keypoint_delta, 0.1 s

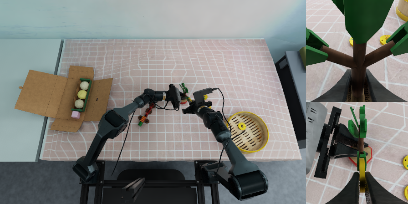R 194 876 321, -18 78 60, 95 0 30, 5. L 174 963 392, 91 40 14, 15 1 -99, 13. Camera 1016, 0 94 35, 100 0 0

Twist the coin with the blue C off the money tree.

R496500499510501502499499501 L500500500498500513502500487
